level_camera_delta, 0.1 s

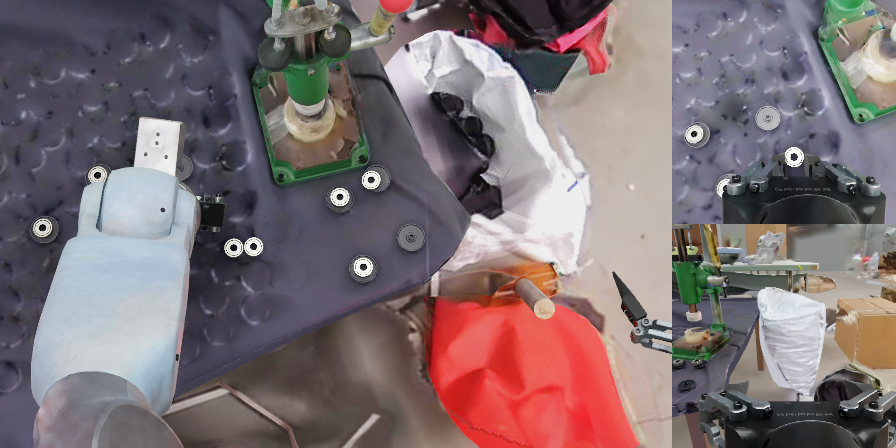R 335 1105 238, -43 29 85, 89 0 45, 103. L -157 1174 304, 4 95 30, 99 0 -12, 21. Camera 1215, 0 97 23, 100 0 0

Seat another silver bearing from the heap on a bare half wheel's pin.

L487499524501500501497
